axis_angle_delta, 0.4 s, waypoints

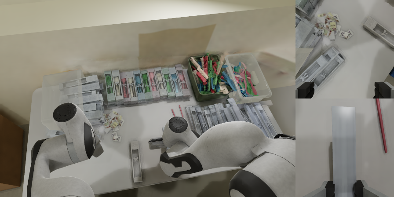R 341 -88 74, -1 0 -100, 18 -98 0, 22. L 317 268 213, 1 -1 -100, -71 -70 0, 77. Camera 71 30 1062, 47 -1 -88, 3 -100 2

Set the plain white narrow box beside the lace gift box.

right position: -5.1 8.8 -1.4; rotation: 0.23 -0.95 0.20 0.4; gripper: 2.1
left rotation: 0.57 0.82 -0.03 0.1; gripper: 7.8
